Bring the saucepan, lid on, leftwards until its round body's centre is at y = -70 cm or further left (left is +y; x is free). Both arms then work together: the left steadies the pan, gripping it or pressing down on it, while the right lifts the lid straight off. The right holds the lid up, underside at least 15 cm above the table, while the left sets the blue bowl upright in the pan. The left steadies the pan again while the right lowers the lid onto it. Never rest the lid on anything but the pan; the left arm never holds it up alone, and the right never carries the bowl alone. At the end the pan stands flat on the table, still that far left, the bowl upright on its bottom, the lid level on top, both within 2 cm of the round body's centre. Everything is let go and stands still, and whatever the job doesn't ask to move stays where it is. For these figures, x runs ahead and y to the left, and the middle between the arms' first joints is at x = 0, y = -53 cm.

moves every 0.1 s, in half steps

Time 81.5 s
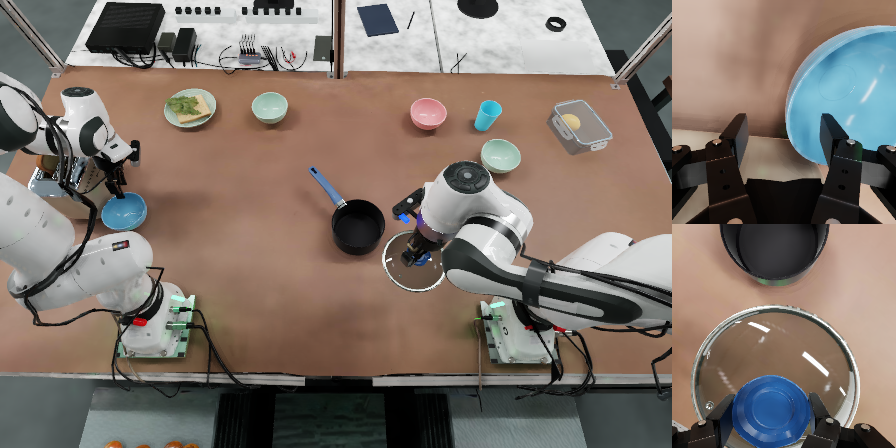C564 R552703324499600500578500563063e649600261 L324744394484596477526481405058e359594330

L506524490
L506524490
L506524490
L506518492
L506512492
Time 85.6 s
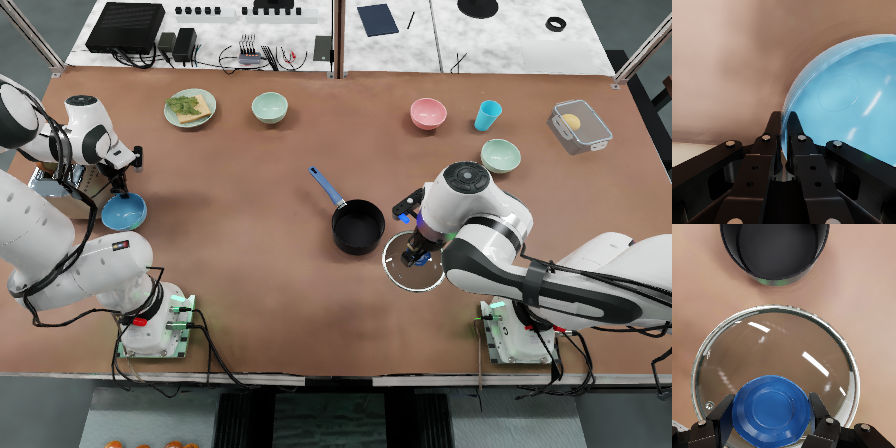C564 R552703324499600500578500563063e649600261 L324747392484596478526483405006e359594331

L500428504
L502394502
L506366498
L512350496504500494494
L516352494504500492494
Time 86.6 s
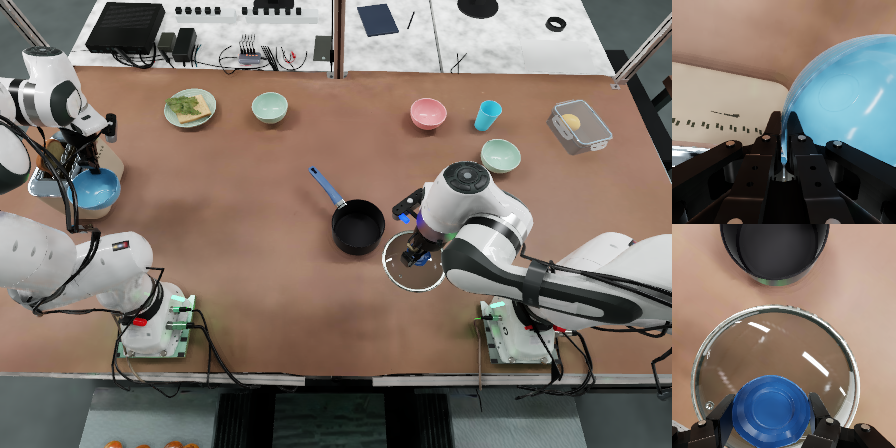C564 R552703324499600500578500563063e649600261 L321712392480595477528483405006e369588308

L524492502502502488494
L522496502502502488494
L522496502502502488494
L522496502502502488494
L516496502502502492494
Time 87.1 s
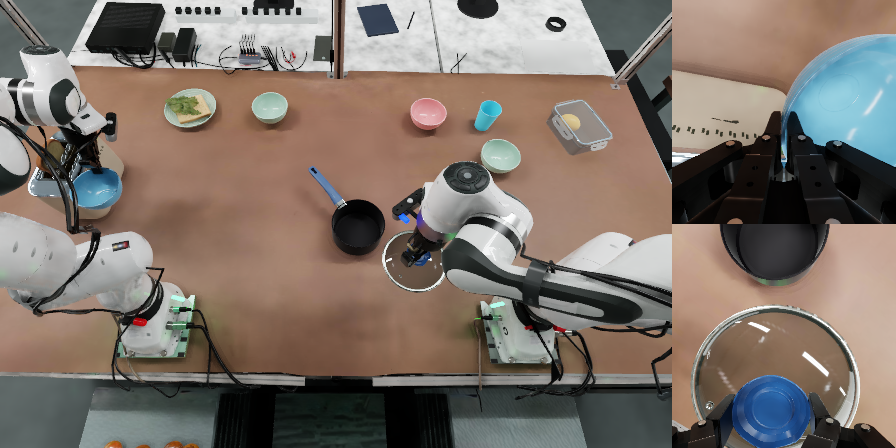C564 R552703324499600500578500563063e649600261 L323712392483596478527483405006e369588308

L510494500
L506494500
L504494498
L502496498
hold
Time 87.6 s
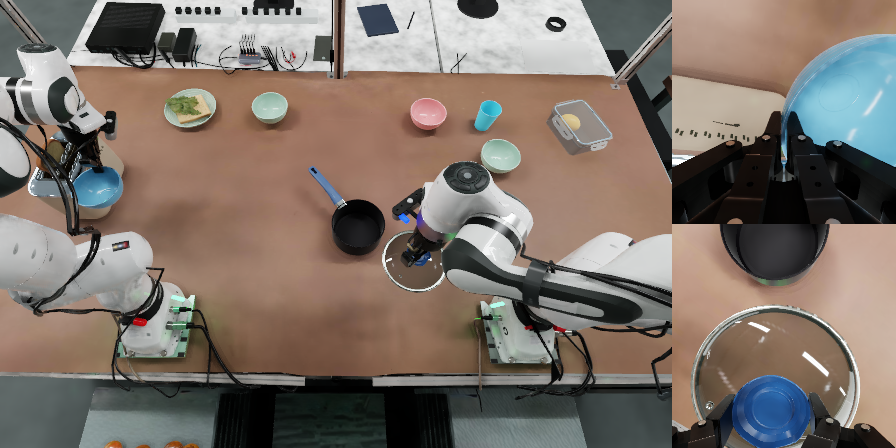C564 R552703324499600500578500563063e649600261 L324711393485596478526483405006e369588307

hold
hold
L500504498
L500504498
L500504498
L500504498
L500504498
L500504498
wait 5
L500500504e498500502
L504500506e498500502
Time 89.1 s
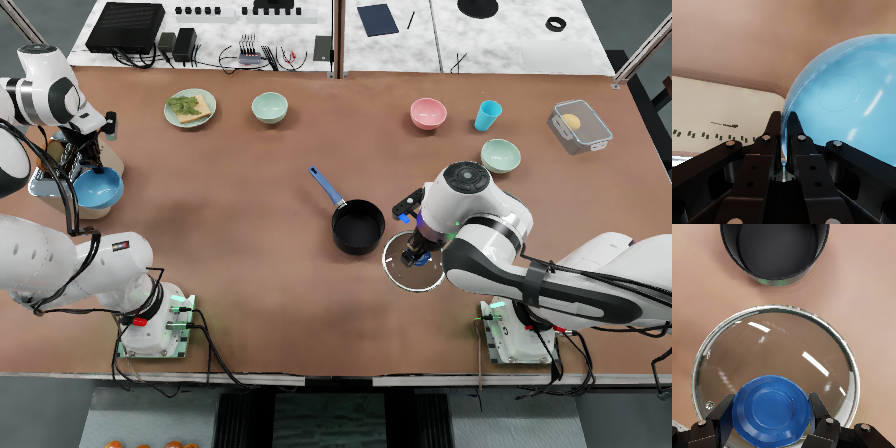C564 R552703324499600500578500563063e649600261 L325711392485596478526482405006e370588307

L512500512502496500494e498500504
L520502520504492502494e498500506
L530502528506486502494e498500508
L540502538510482502494e498500510
L550504544510480502494e498500514
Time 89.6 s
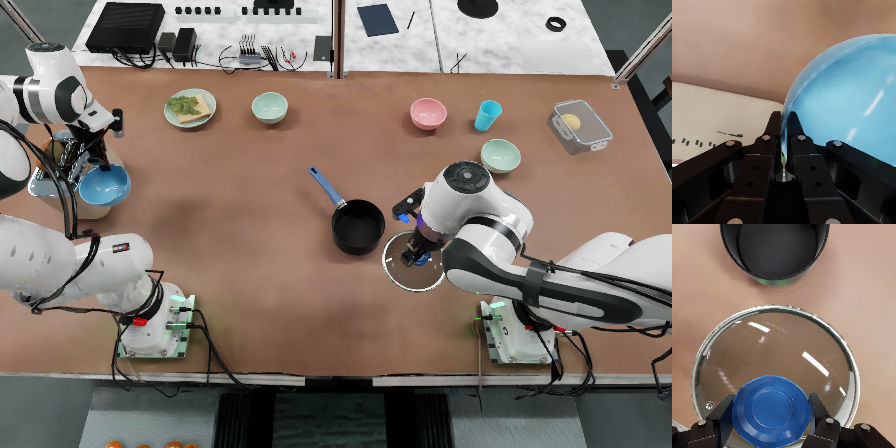C564 R552703324499600500578500563063e649600262 L330711395485597480530485406006e370588307

L558504550512478502494e498502516
L566504554512474502494e498502520
L574506559514472502494e498502524
L584506561514470502494e498502528
L592508565514468502494e498502532
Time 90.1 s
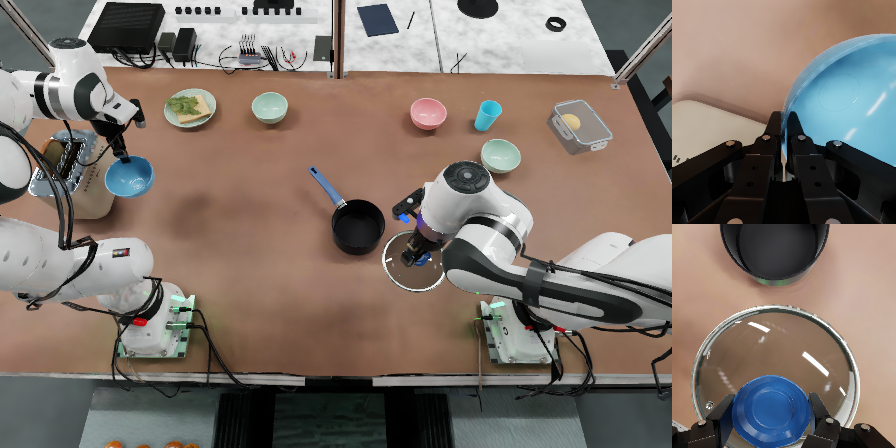C564 R552703324499600500578500563063e649600262 L344711403486598486544494411006e370588307

L602510565512464500494e500504538
L610510565512462498494e500504542
L618512565512460498494e502504548
L626512565512458496494e504504550
L634514561512458496494e508506550
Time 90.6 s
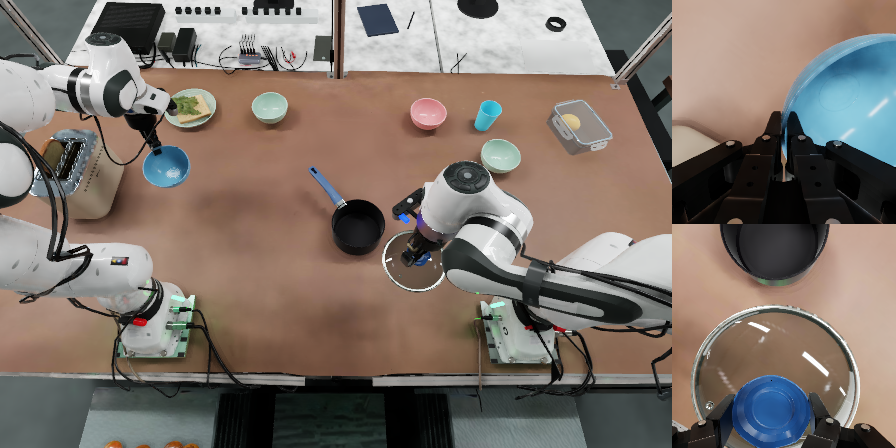C564 R552703324499600500578500563063e649600262 L366711410489599493564501423006e371588309

L640514557512456494494e510506550
L648512549512454492494e514506550
L656512543510452492494e516506548
L662512535508452490494e520508548
L668512527508452490494e524508548
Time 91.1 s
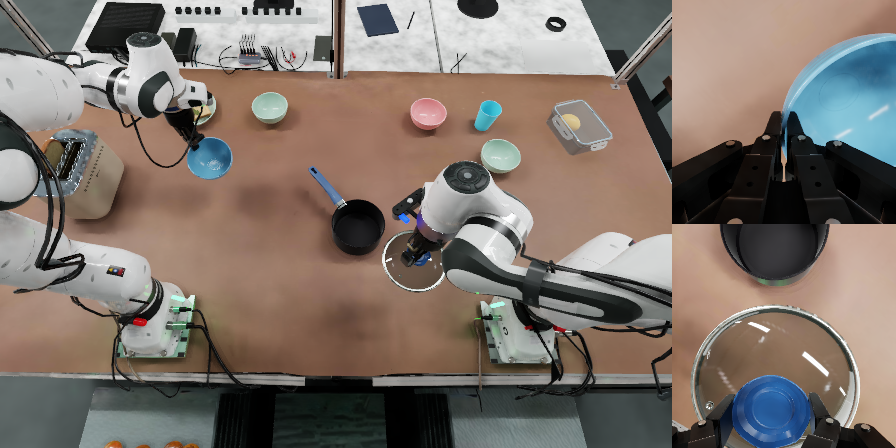C564 R552703324499600500578500563063e649600262 L394712415495600499583503444006e373589312

L670512519506452488494e526508546
L674512509504450488494e530508544
L676512499502450488494e532510542
L676512491502450486494e534510540
L676512481500450486494e536510538
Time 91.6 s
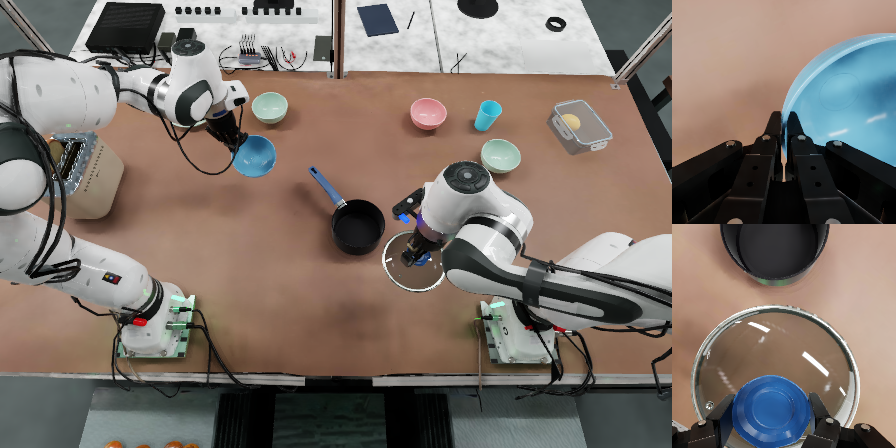C564 R552703324499600500578500563063e649600262 L426712411503600502596498471006e378589315

L674512473498450486494e536510536
L672510465496450486494e538512536
L672510457494450484494e540512534
L668510449492452484494e540512530
L662510443490452484494e542512528
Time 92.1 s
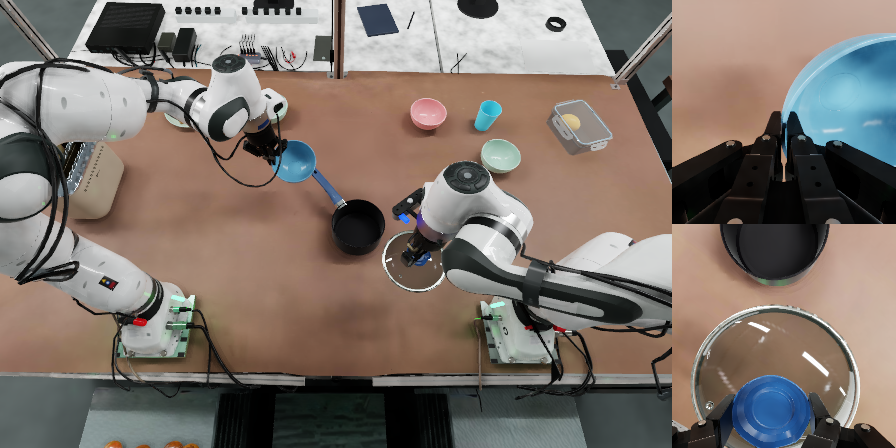C564 R552703324499600500578500563063e649600262 L455712400510599503599490501006e382590316

L656510437490454486494e544512526
L650510433488454486494e546512522
L642510431488456488494e546514518
L632512431488458488494e548514516
L624512431488460490494e548514514
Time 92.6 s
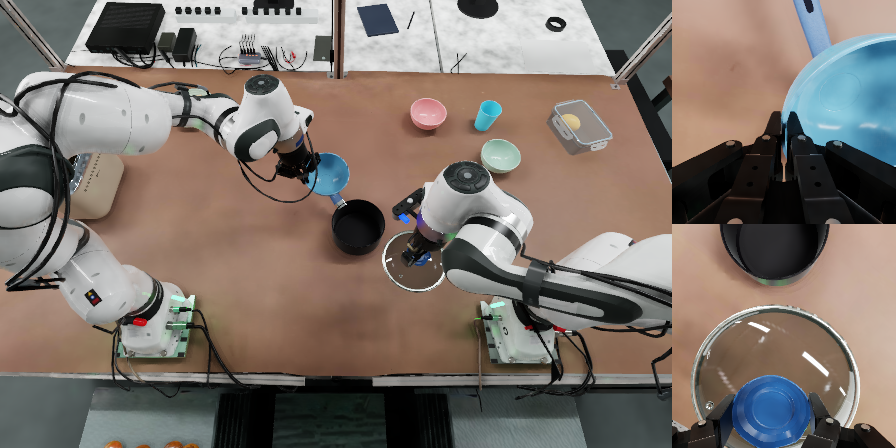C564 R552703324499600500578500563063e649600262 L480711383518598501594482528006e387591316

L614512431486460490494e546514512
L606512433486462492494e546514510
L598512435486464494494e544514510
L592512439488468494494e544514508
L584512443488470494494e542514508
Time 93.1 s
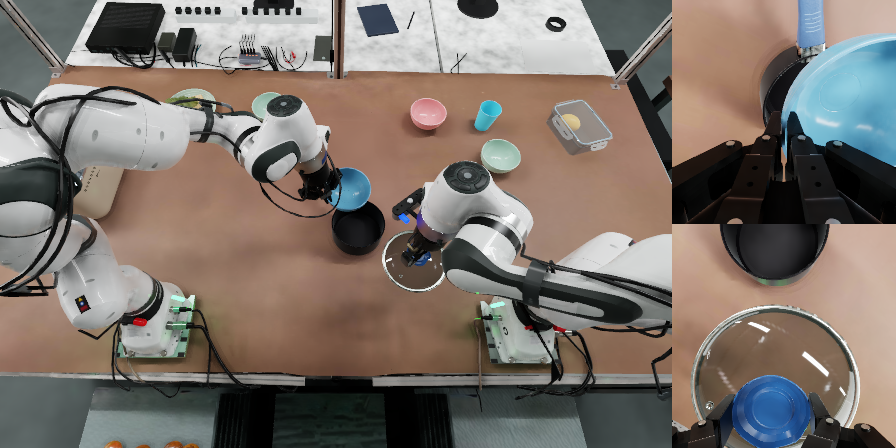C564 R552703324499600500578500563063e649600262 L496711367523597497586481548006e391592314

L578512447490474496494e540512506
L568512456490476496494e538512506
L562512462492478496494e536512508
L554512472492482498494e534512508
L544514482494486498494e532512510
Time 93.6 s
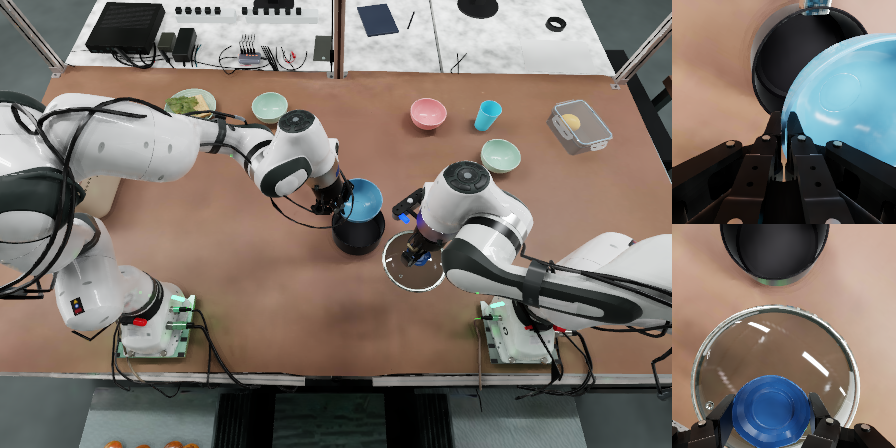C564 R552703324499600500578500563063e649600262 L504711357525597496579482559006e393592313

L538512490494490498494e530510510
L532512498496492498494e528510510
L528512504496494500494
L526512506498494500494
L524514508
